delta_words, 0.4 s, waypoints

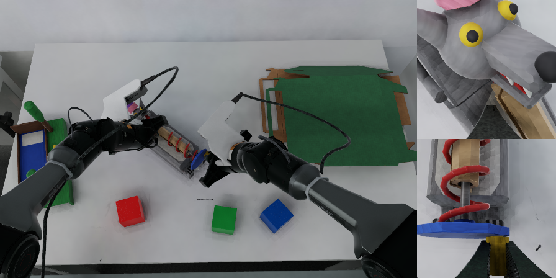R -2 767 307, -43 83 35, 63 0 78, 13. L -141 773 362, 29 88 38, 86 -41 30, 0. Camera 850, -1 91 42, 100 1 0

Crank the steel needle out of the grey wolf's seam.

R right 13 up 12 near 16 tipnear 3 ccw 1 tipright 3 close 13 L left 4 down 21 near 16 tipnear 4 cw 1 tipleft 2
